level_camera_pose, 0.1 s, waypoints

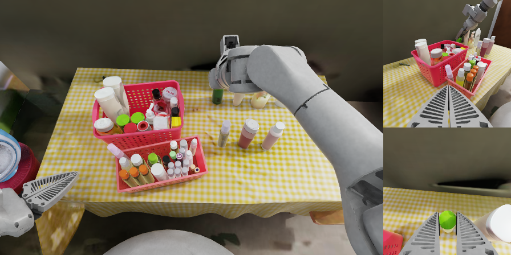R 86 587 511, -4 79 62, 100 0 6, 40. L -307 554 164, 53 53 66, 78 0 -62, 0. Base. Camera 716, -1 88 48, 100 1 0
R522647378496579562600500506040 L423638291553553566578500438000 B500500500

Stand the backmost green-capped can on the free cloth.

R521647377496579561600500507036
